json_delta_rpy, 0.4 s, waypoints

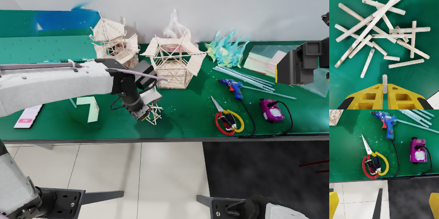R 271 -356 316, 45 -2 -89, -1 -100 2, 94. L 313 42 47, 8 -7 -99, -72 -69 -1, 3. Camera 60 -78 528, 50 5 -86, 5 -100 -3

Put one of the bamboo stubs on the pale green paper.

{"right": {"position": {"x": 0.1, "y": 0.0, "z": 0.1}}, "left": {"position": {"x": 31.1, "y": 97.7, "z": 2.1}, "rotation": {"roll": 1.7, "pitch": 1.4, "yaw": 0.0}, "grip": 0.00}}
